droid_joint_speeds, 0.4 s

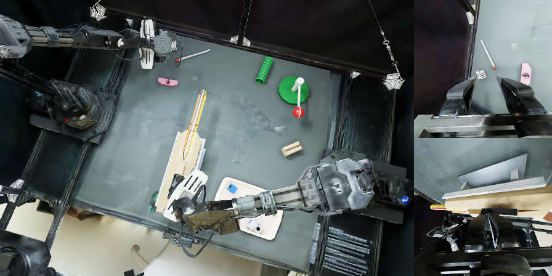R joints 27 33 -23 -32 74 -125, -147 64 139, 40 34 -85, -89 37 -27, 0. L joints 53 -10 53 -20 6 67, 291 244 95, 49 -44 -76, -87 -18 -46, 50. Camera -204 -40 936, 24 7 -97, 26 -97 0

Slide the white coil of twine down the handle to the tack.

[0.00, 0.00, 0.00, 0.00, 0.00, 0.00, 1.00, 0.30, 0.23, -0.27, -0.49, 0.44, 0.09, 0.18]
